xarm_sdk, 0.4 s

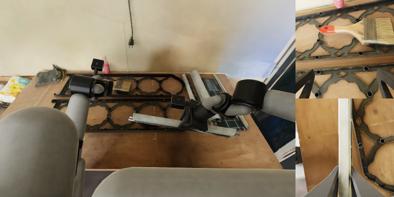R 368 -64 119, 8 49 -87, 99 -16 0, 16. L 562 288 130, 74 13 -67, -2 -98 -21, 89. Base. Camera 64 58 579, 69 1 -72, 2 -100 0
right.set_servo_cartesian([368.3, -63.9, 119.1, -179.9, -29.6, 80.4])
right.set_gripper_position(152)
left.set_servo_cartesian([562.1, 288.4, 129.8, -162.7, -45.8, -13.5])
left.set_gripper_position(841)
base.move(0.0, 0.0, 0.0)

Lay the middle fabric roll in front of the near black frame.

right.set_servo_cartesian([340.5, -53.7, 99.5, -180.6, -28.5, 89.7])
right.set_gripper_position(104)
left.set_servo_cartesian([562.2, 288.3, 129.8, -162.8, -45.9, -13.5])
base.move(-0.2, 0.0, 0.0)
